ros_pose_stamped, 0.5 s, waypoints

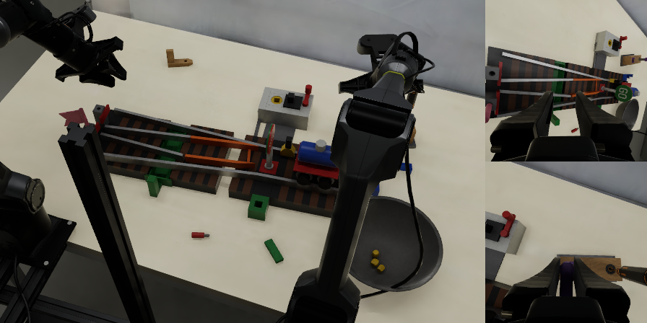R 518 -230 140, 48 21 -85, 41 -91 0, 16. L 291 247 207, 40 -43 -81, 28 -78 56, 28. Camera -360 -317 960, 57 25 -78, 40 -92 0
right_pose: {position: {x: 0.5180, y: -0.2299, z: 0.1399}, orientation: {x: -0.941, y: -0.200, z: -0.267, w: 0.056}}
right_gripper: {position: 0.0158}
left_pose: {position: {x: 0.2915, y: 0.2468, z: 0.2070}, orientation: {x: 0.931, y: 0.194, z: 0.160, w: 0.266}}
left_gripper: {position: 0.0280}

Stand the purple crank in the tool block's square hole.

right_pose: {position: {x: 0.5181, y: -0.2423, z: 0.1173}, orientation: {x: -0.941, y: -0.204, z: -0.262, w: 0.060}}
right_gripper: {position: 0.0000}
left_pose: {position: {x: 0.2915, y: 0.2468, z: 0.2070}, orientation: {x: 0.931, y: 0.194, z: 0.159, w: 0.265}}
left_gripper: {position: 0.0283}
